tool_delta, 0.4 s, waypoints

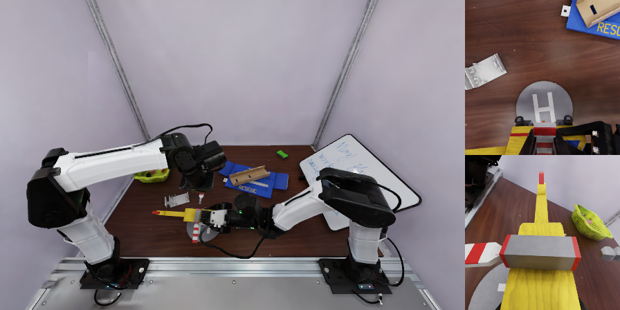R -101 547 317, -92 29 25, 7 -50 86, 44. L -114 459 378, 2 93 36, 99 3 -12, 15. Camera 651, 0 63 78, 100 1 0

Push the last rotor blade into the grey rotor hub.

R500500500500500500456 L490500503501500501485
